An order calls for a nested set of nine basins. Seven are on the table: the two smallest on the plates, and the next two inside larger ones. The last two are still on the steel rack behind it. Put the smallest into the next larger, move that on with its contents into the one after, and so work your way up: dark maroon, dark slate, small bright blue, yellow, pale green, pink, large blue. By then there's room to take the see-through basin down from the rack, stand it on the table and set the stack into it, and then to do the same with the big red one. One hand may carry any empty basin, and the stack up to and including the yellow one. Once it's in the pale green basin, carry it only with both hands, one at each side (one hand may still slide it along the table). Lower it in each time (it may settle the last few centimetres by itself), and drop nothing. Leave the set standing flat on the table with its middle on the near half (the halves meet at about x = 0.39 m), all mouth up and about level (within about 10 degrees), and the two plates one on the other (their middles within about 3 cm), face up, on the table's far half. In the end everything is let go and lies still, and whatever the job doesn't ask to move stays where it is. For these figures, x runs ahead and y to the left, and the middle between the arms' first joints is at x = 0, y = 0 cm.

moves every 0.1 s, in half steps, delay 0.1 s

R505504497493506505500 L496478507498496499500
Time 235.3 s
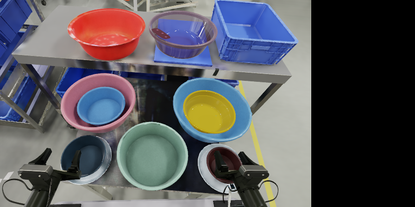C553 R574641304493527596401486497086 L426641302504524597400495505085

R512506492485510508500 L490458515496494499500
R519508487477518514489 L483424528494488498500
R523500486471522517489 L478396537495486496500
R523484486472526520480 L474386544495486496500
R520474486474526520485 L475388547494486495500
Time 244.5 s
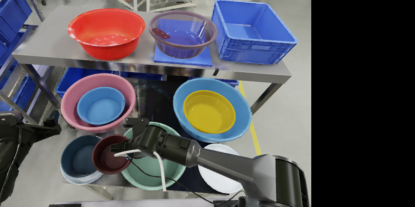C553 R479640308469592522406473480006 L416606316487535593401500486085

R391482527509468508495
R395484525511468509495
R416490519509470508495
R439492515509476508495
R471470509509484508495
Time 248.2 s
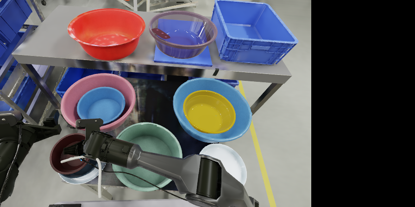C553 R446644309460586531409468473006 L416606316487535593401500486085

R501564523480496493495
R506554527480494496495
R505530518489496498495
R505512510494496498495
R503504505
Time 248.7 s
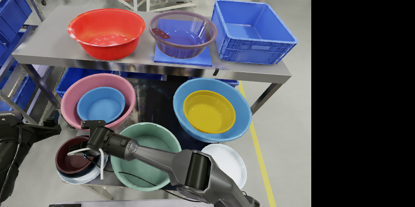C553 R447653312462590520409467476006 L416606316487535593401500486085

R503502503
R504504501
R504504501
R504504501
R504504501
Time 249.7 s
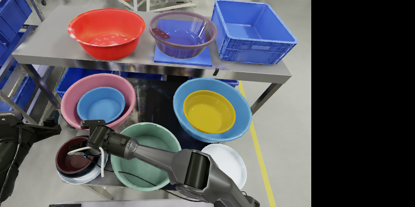C553 R446654312462591519409468474006 L416606316487535593401500486085

R502502501500502500510
R510478504500502500506
R517452505
R548434494 L498518496491500495500
R571422483500500503500 L498536490484498488500
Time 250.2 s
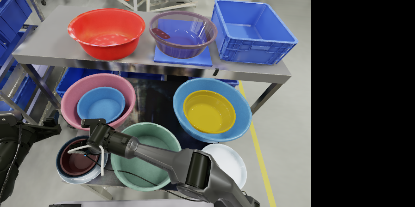C553 R449649312463591520409468475016 L416607316487535593401500487085

R590432470502498504500 L499558483473496482489
R597448463 L500570479469494475489
R598460461502498504500 L501580477466494472482
R598464461 L503584476463496470487
R597470460502498504500 L503588473461496468482
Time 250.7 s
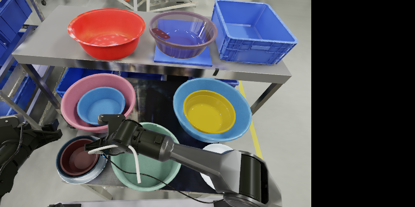C553 R470633305459589521410465475016 L415619312489555583402510481063

R597474460503498503500 L505592470461498468487
R597480460503498503500 L508594467462498467485
R597484460502500501500 L511594467462500464491
R581492465502498501500 L510594464462500461500
R568502472 L513592461463500460500
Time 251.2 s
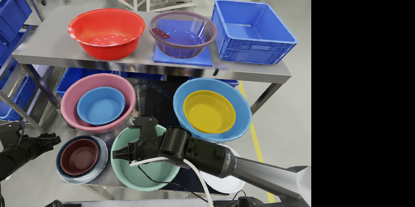C553 R491621297453585523413459474016 L412634306496575566406520472042

R537518482 L516592458465502458500
R512530492497498492500 L518590455465502455500
R497538497498498490500 L524578457470504458500
R493540499496498489500 L530566463475504459500
R493538499498498490500 L538542475485504466500
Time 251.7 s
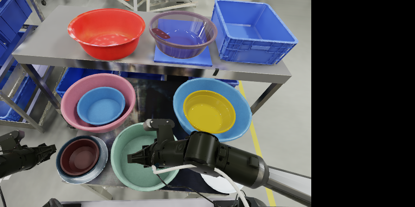C553 R497618294451584524414457473016 L408649299508587548411528465042

R492538501498498490500 L543524485493504472500
R493534502497500492500 L545512489497504476500
R493524502 L546508490497504476500
R496512502 L549508490497504476500
R496502502 L549508490497504476500
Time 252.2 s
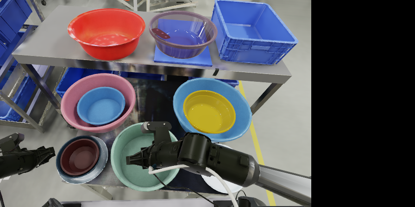C553 R496623295455586522412461474016 L408651298511588547412530464042

L542506492499502480500
L529504494499502486500
L520502496499502492500
L510500498
L504500498
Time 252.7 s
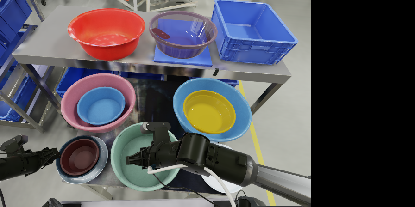C553 R496623295455586522412461474016 L413652297519587546414537465042

hold
hold
hold
L501516498
L503534500
L504546501
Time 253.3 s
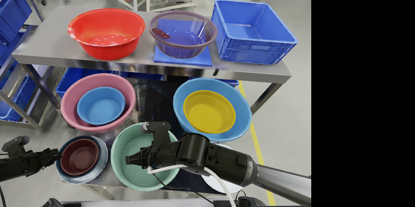C553 R496623295455586522412461474016 L415655296521587545415539465042

L503554505
L503548508
L503540508
L500522506
L497512503
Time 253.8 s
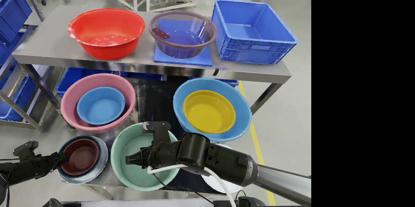C553 R496623295455586522412460474016 L416663297520586546415538465042

L497504503
L499504502
L497504500
L497504500
L497502500499500502460
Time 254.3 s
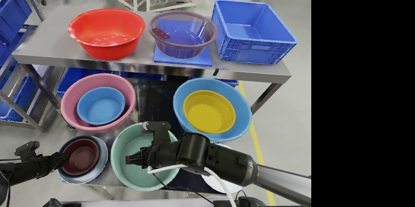C553 R496623295455586522412460474016 L416663297520587546414538465034

L500502500499500502460
L498502499499500502473
L498502499499500502489
L498500499499500502489
L498500499499500502489
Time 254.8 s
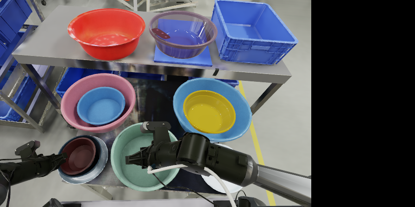C553 R496623295455586522412460474016 L416663298520587546414538465011

L506484490500498503490
L513468482502496504490
L524456473502494507490
L535446469503494503490
L527460481
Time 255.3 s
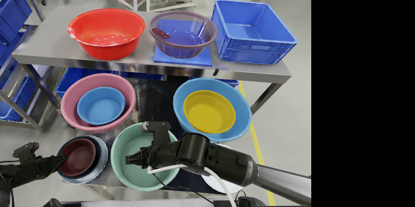C553 R496623295455586522412460474016 L420658293515587546415535462011

L515474492
L502482504
L496484507
L498484509
L498486509
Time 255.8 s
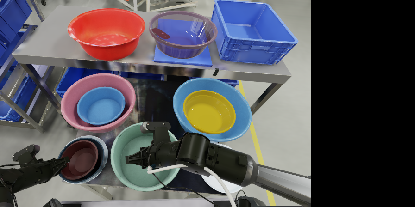C553 R496623295455586522412460474016 L421657292515587546415535461011

L496488507
L499492504
L500496503
hold
hold
